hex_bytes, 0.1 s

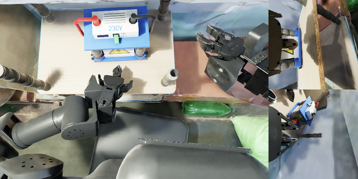R 228 517 263, -52 35 78, 83 0 55, 32. L -63 681 188, 15 61 78, -98 0 19, 0. Camera 730, 0 99 16, 100 0 0

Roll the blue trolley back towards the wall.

800800800800800800B078177F38197E78027F0FFF
